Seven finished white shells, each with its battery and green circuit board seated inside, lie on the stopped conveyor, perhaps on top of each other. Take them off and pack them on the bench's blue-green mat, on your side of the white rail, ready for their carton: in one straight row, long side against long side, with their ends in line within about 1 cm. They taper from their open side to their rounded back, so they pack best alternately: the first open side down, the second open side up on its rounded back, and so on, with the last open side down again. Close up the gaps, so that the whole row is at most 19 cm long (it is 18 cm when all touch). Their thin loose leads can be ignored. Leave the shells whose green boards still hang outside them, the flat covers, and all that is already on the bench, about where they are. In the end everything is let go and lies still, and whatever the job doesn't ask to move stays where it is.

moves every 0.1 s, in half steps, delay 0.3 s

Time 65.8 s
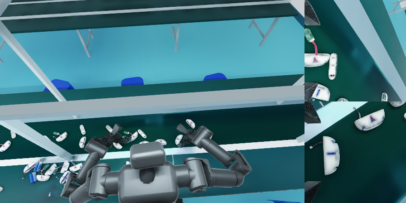C557 R548837374470594518553500585108e609754296 L449821387556567550567500426108e384776277

L539514533503512499500
L519508517500508500500
L508500507
hold
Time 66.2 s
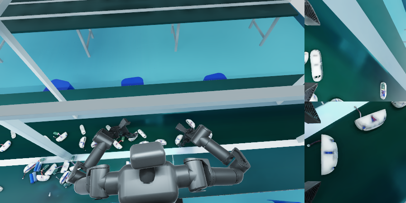C557 R548837375470594518552500586108e609754299 L460825396563565543556500417108e387777292

hold
hold
R495528502
R490554505
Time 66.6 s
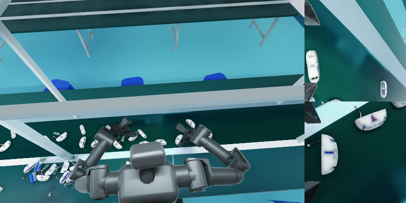C557 R548837375470594518552500586108e608754299 L461825397564565542555500417108e388777294

R485556499
R489544500
R492528504
R493520502
R495508502500500500473
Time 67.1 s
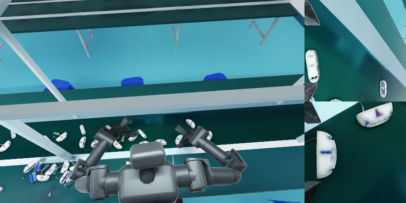C557 R547848376470594518551500586108e606758299 L461825397564565542555500417108e388777294

R497502501500500500473
R497500501500500500477
R498500499500500500486
R498500499500502500486
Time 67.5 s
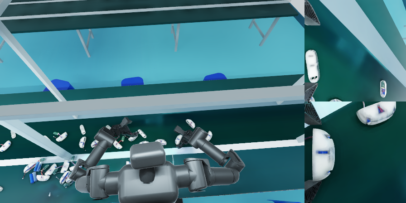C557 R546849376470594518551500586096e605760300 L461825397564565542555500417108e388777294

R498500499500502500486
hold
hold
R498486499
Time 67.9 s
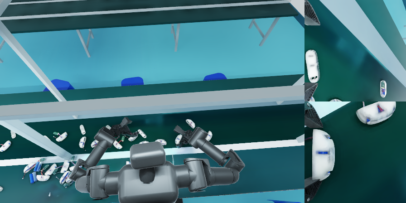C557 R546849376471594518552500586096e605760300 L461825397564565542555500417108e388777294

R498472499
R501444503
R503424503
R476432515501484496490
R449450524502468494490
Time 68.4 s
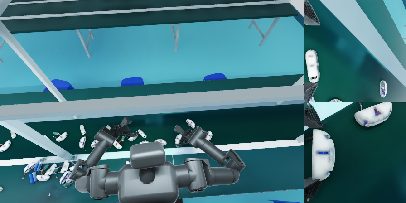C557 R546844375471594517552501585096e605758301 L461825397564565542555500417108e388777294

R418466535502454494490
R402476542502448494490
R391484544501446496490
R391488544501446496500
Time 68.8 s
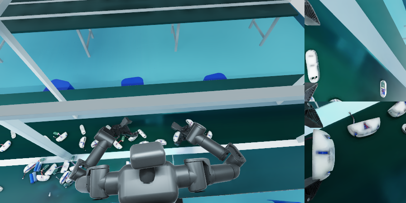C557 R537834378471595510534500594091e603755311 L461825397564565542555500417108e388777294

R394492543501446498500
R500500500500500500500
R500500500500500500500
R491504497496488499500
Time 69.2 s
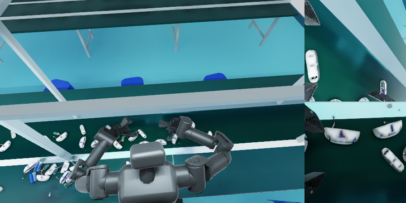C557 R514832385470595498494501600081e595755326 L461825397564565542555500417108e388777294

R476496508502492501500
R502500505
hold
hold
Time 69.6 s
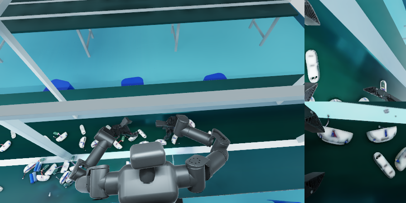C557 R514832385470595498494501600081e592755329 L461825397564565542555500417108e388777294

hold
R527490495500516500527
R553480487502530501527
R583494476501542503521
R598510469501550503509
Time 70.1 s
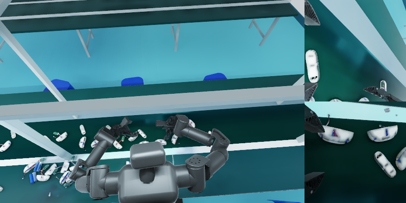C557 R515831385470595499499500600086e594755326 L461825397564565542555500417108e388777294

R594526468501546503500
R576530470501538504500
R553534476498530506500
R535532485499522504500
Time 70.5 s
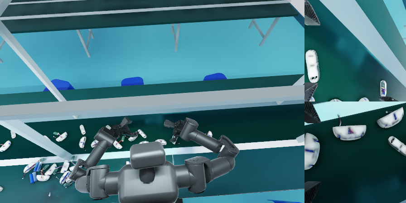C557 R533832381470595512531497595108e601756315 L461825397564565542555500417108e388777294

R513520492499512502500
R502508494
hold
hold
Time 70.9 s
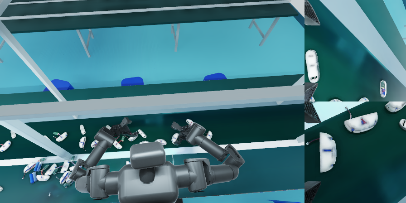C557 R540837378470594517546498589108e604758305 L461825397564565542555500417108e388777294

hold
R496528499498496499500
R492556499498494499500
R491558497
R492546499
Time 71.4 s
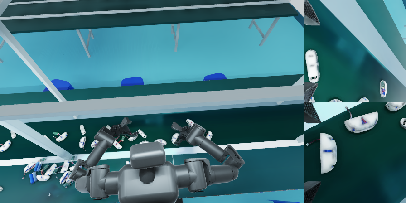C557 R540839379470594517545498589108e604759304 L461825397564565542555500417108e388777294

R495528502
R496518501
R497508503502500501473
R497502501500500500473
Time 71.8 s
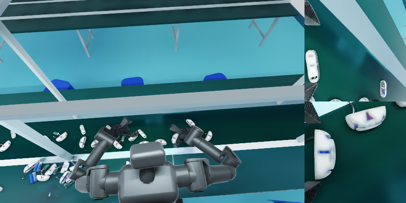C557 R539849378470594515544500590108e601762305 L461825397564565542555500417108e388777294

R500502500500500500477
R500500500500500500486
R500500500500500500486
R500500500500500500486
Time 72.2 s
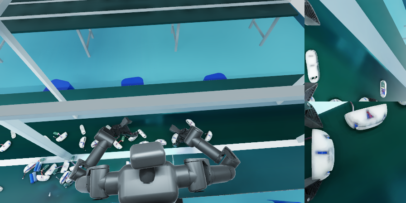C557 R538849379470594516544499590096e601762305 L461825397564565542555500417108e388777294

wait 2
R500486500
R500472500
R499444502
R501422503
R478430515503484499490
R456450523501470496490
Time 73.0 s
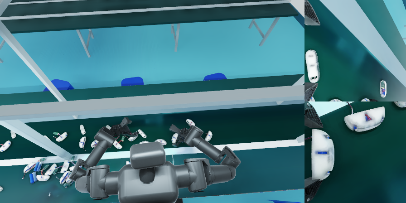C557 R538845377470594514544500590096e601761306 L461825397564565542555500417108e388777294

R431468528502458494490
R415474538502452494490
R402482537499450496490
R403488540501450496490
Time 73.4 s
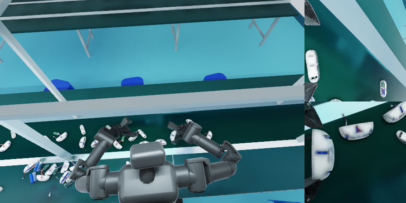C557 R528834381470595507522500597096e599757317 L461825397564565542555500417108e388777294

R406492539501452498490
R406496537500452500490
R408502539499452502490
R408506538499452502490
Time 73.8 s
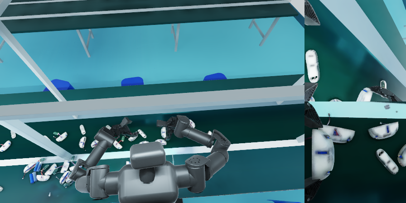C557 R508832387470595495486500599096e587756333 L461825397564565542555500417108e388777294

R422510534501458503490
R432512529501464504490
R457518521499474504490
R473520516499482502490
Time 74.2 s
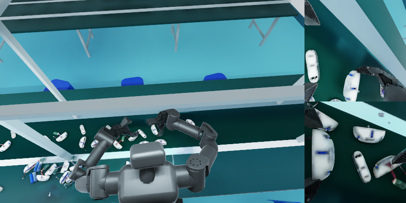C557 R492834393471595486457500590096e574756342 L461825397564565542555500417108e388777294

R488514509500492500490
R497504503
hold
hold
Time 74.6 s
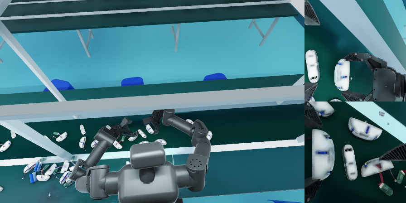C557 R485838396472594481444500583096e564756346 L461825397564565542555500417108e388777294

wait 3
R501526503
R502554501
R502560494
R501548492
R499530497
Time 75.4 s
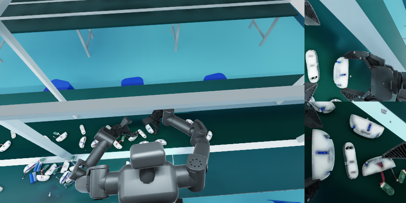C557 R485842397471594483444498583096e562757346 L461825397564565542555500417108e388777294

R499520497
R497510497
R498506495
R499504497498500499514
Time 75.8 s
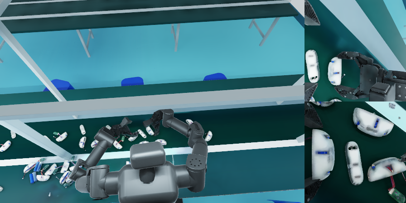C557 R486849396472594482444499583096e559760346 L461825397564565542555500417108e388777294

R499504497498500499513
R499502497500500500510
R499500497500500500506
hold
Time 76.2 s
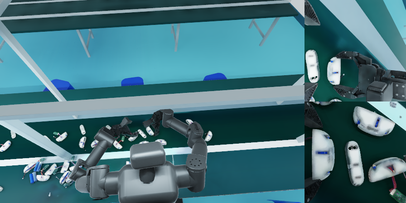C557 R485849396472594482444500583105e559760346 L461825397564565542555500417108e388777294

hold
hold
hold
hold
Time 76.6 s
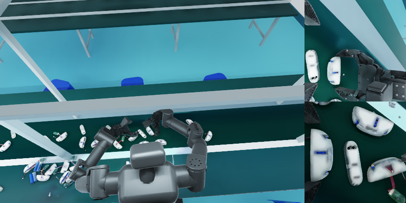C557 R485849396472594482444500583108e559759346 L461825397564565542555500417108e388777294

R500498500
R502484501
R504468501
R506442508 L529506497
R508422513 L555512494
R536434519504500499500 L582518491
R563452520508498496500 L590522492501500498500
R601472521508500490500 L581526493
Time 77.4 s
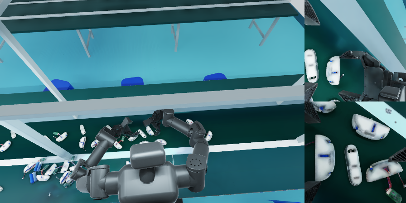C557 R487840396473594481444501583108e564757345 L466827397563565542556500417108e391779295

R615478524510498489500 L566530494
R625484525510498489500 L542528500
R625486523508498490500 L532524501
R626492521508498488500 L512514502
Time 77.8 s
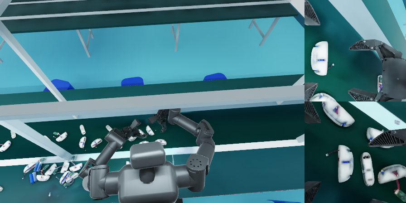C557 R505834400478597485443500582108e575753343 L482832396564564543556500417108e400783297

R626496521510498489500 L504504499
R627500519508498488500
R628502522508500488500
R626504521508500490500
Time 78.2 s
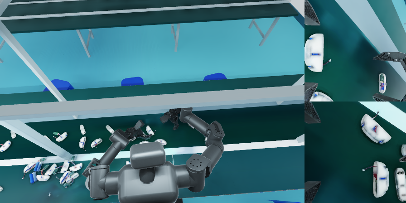C557 R531832404487599491441499581108e587748339 L486835395564564542555499417108e403785297

R627508519508500490500
R612512518508500490500
R595514514505500491500
R564518510505500493500
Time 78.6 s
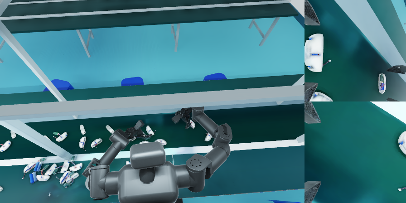C557 R560834408496600498440499580108e594745334 L486835396564564542555499417108e403785297

R543520509504500495500
R518512502
R504504499
R496500501
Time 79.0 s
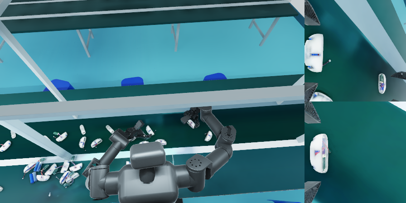C557 R572837410500600501440500580108e596744333 L486835396564564542555499417108e403785297

R496500501
R496500501
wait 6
R497528501 L514528509
R497554503 L526554518
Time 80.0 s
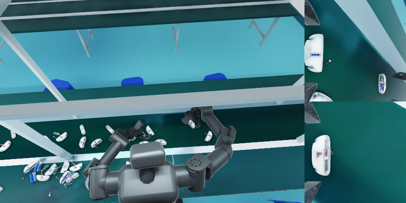C557 R573838410500600501440500580108e595745333 L486835396564564542556500417108e404785298

R499558496 L530556513
R504546495 L522544510
R505530498 L514528507
R503520499 L511518504
R502510501500500500473 L508506503501500498473
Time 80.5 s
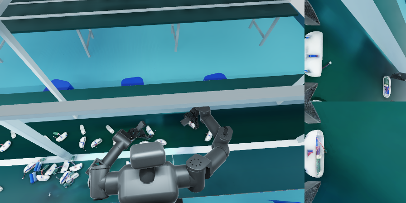C557 R572847411500600501440499580108e592748335 L489845399564564543556500417108e408786299

R503504499500500500473 L506500502500500500473
R504500499498500499477 L504498499500500500477
R503500499498500499486 L504498499500500500487
R503500499500500500486 L504498499500500500487
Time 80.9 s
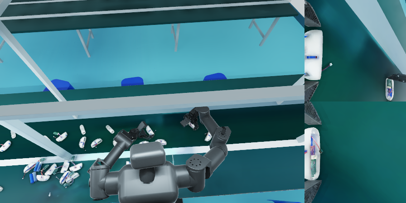C557 R572850411500600501439499580096e590749335 L490847400564564543556500417096e410786300

R503500499500500500486 L504498499500500500487
R504500499
R504500499
R503486499 L503484499
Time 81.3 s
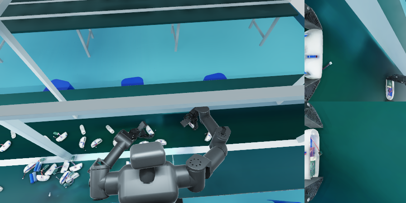C557 R572850411500600501439499579096e590749335 L490847400563564543556500417096e410786300

R502472501 L503472499
R499444504 L502442501
R498422506 L497422501
R488436509504486501490 L486420491512508508490
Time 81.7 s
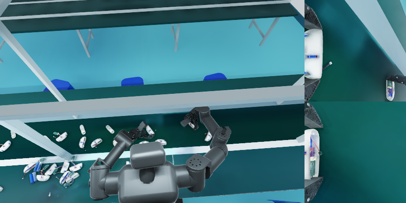C557 R572848410500600499439501579096e592748335 L491845399563565543556500417096e409786300

R479462505504470501490 L473432474523516519490
R466478501502456501490 L454452444528520529490
R457482502500450500490 L445460421530524534490
R451484502500450500490 L439474408528526535490
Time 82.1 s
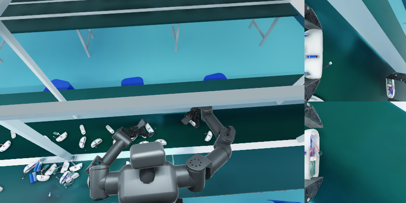C557 R571837409500600500431500573096e594745334 L488831397561566545552510415096e402783299

R450486504502450501490 L437480408528528535490
R453488502502448501490 L435486407527528537490
R453488500501448503490 L436490405525526538490
R451488502499448502490 L438494404523528538490
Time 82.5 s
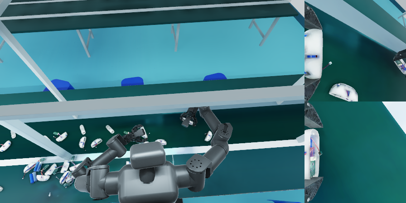C557 R562835408501600500409501542096e589743339 L475824381551570550530540413096e384774292

R451490502500450500490 L437496403523528538490
R449490501502450501490 L434500405520528539490
R451490500502448501490 L435504401518528538490
R451490500500448500490 L433506400516528540490
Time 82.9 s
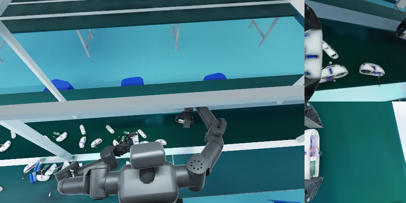C557 R553834407501600500400501505096e581741346 L460821364541572556499562421096e369758283

R447488500500448500490 L434510398513526541490
R446490498500448500490 L433512400513526541490
R448492497500446500490 L430516397511526542490
R449492495500446500490e479460518 L428518398510526544490
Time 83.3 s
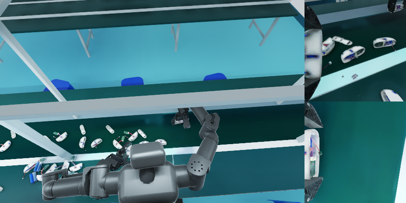C557 R544834406501600500405501468096e573738351 L447820347531573561465568436096e360740276

R451492495500446500490e481456519 L425522399510526544490
R460492499503446497490 L425524399509526546490
R458494498503446499490 L425526399507524545490
R451496493500446500490 L425528401507524545490
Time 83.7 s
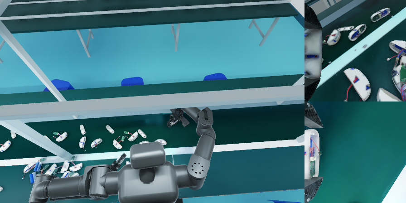C557 R533833405500600500427500431096e567732355 L432821327519573566430557457096e358728270

R455496495501448498490 L424528403507526547490
R455496495501448498490 L427532406505526546490
R455498495501446498490 L428536409505526546490
R455498495501446498490 L439540426505522540490
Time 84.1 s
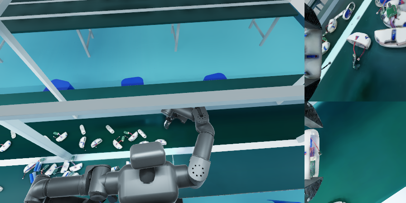C557 R525833404500600500454500411096e564727357 L419825310509572569411536474096e357726268

R456498493501448498490 L452542438504518536490
R455498495500448500490 L469540461503514527490
R455498495500448500490 L482538479502510520490
R457500495501448498490 L491520495500504511490
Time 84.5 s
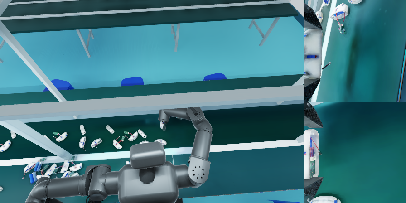C557 R515833403500600500491500400096e559723359 L407832295499570572401509490096e358729266

R456500493501448498490 L496506499
R456500493501448498490
R457502495498448499490
R456504497498448499490 L496500501
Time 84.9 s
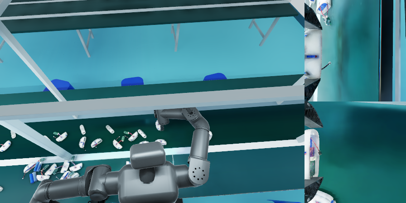C557 R506834402500600500530500404096e555720360 L405836292496570572400500495096e359733265

R458504498501450498490 L496500501
R457504495503450499490
R456506497500450500490
R464508500500456500490e478518501
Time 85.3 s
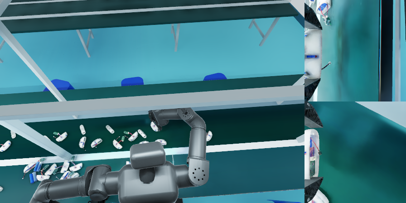C557 R497835400500600500563499423096e549719360 L405837292496570572400500495096e359733265

R470510500500462500490e479518499
R477514494498472499490
R485512499500480500490
R496508499500490500490
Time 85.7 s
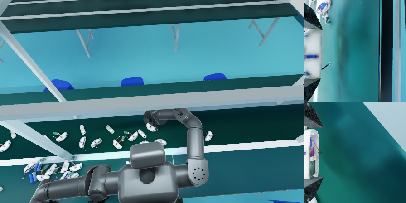C557 R489837400500600500585500448096e544721361 L404837292496570572400500494096e359733265

R498502499
hold
hold
hold
